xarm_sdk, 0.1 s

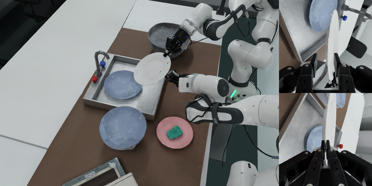R 460 -225 274, 46 66 -59, 55 32 78, 6. L 402 -55 275, 70 -48 -54, 62 3 78, 32. Camera 301 799 1192, 19 -60 -77, -96 -29 0
right.set_servo_cartesian([459.8, -224.7, 273.8, 127.4, -12.3, 135.7])
right.set_gripper_position(57)
left.set_servo_cartesian([402.4, -55.2, 275.1, 124.6, 18.7, 68.0])
left.set_gripper_position(310)

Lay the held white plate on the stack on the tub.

right.set_servo_cartesian([473.9, -217.1, 274.8, 126.6, -9.8, 137.5])
right.set_gripper_position(0)
left.set_servo_cartesian([406.4, -60.5, 280.1, 124.9, 20.1, 69.5])
left.set_gripper_position(309)
